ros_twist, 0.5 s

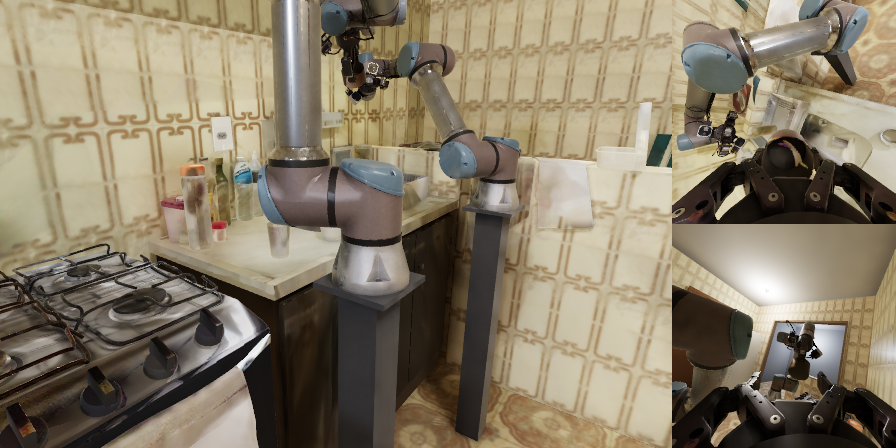R 490 -347 651, -58 80 15, 81 53 24, 87. L 413 -134 649, 25 -62 -74, -28 68 -67, 76. Camera -404 1016 546, 59 -76 -28, -79 -61 0

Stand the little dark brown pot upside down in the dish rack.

right_twist: {linear: {x: -0.056, y: 0.122, z: 0.088}, angular: {x: 0.36, y: 0.51, z: -0.18}}
right_gripper: {position: 0.088}
left_twist: {linear: {x: 0.015, y: -0.068, z: 0.140}, angular: {x: -0.25, y: -0.10, z: 0.00}}
left_gripper: {position: 0.036}
